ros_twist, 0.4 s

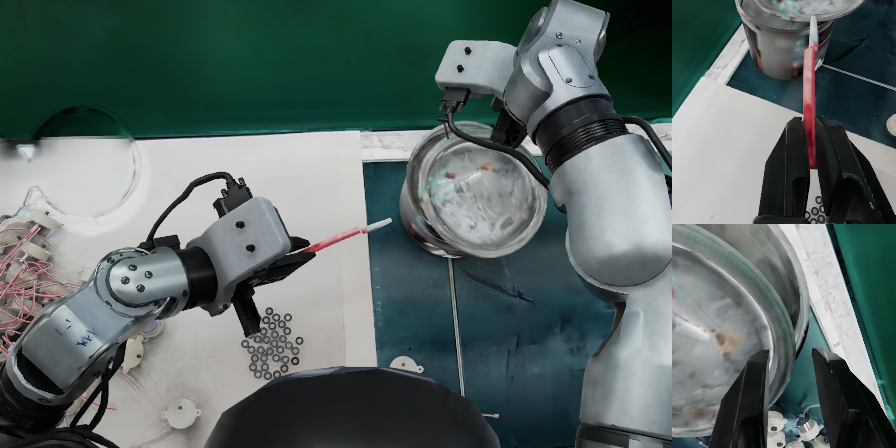R 372 -173 119, 0 0 -100, 89 -46 0, 23. L 240 45 155, 30 -76 -58, -93 -38 1, 7. Camera 108 17 706, 28 -1 -96, -3 -100 0

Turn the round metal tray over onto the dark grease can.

right_twist: {linear: {x: 0.000, y: 0.000, z: -0.003}, angular: {x: 0.00, y: 0.00, z: 0.00}}
right_gripper: {position: 0.023}
left_twist: {linear: {x: -0.008, y: 0.015, z: 0.001}, angular: {x: 0.00, y: 0.00, z: 0.00}}
left_gripper: {position: 0.000}
